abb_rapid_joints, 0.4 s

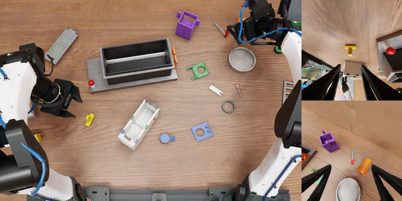R joints -10 120 95 -27 -30 -33, 544 -265 141, 62 38 -69, 55 -84 2, 93. L joints 13 99 72 -75 20 -55, 262 255 104, -13 -39 -91, 95 -32 1, 46. Camera 28 35 895, 31 -1 -95, 0 -100 1
T_ROB_R: MoveAbsJ [-10.2,119.8,95.2,-27.4,-29.6,-33.5], vmax, fine, tool0;
T_ROB_R: g_MoveTo 92.6;
T_ROB_L: MoveAbsJ [13.3,99.0,71.5,-75.4,20.0,-55.2], vmax, fine, tool0;
T_ROB_L: g_MoveTo 46.4;

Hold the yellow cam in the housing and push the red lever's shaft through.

T_ROB_R: MoveAbsJ [-10.8,121.0,93.6,-27.0,-28.7,-32.9], vmax, fine, tool0;
T_ROB_R: g_MoveTo 93.2;
T_ROB_L: MoveAbsJ [13.3,99.0,71.3,-75.5,20.0,-55.2], vmax, fine, tool0;
T_ROB_L: g_MoveTo 45.2;
